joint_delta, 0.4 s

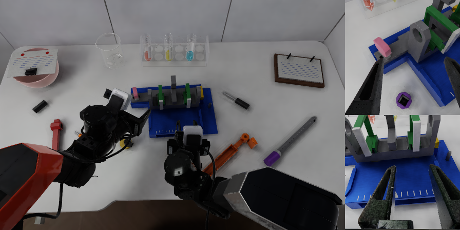R joints 59 122 -47 -56 -57 20, 348 -26 92, 98 0 -22, -1 -100 -2, 36. L joints -28 111 -37 -55 0 0, 398 112 105, 82 -45 -36, -48 -88 0, 67. Camera 68 17 696, 46 -1 -89, -1 -100 0

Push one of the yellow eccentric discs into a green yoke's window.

R599522464631395622501 L500500500500500500499
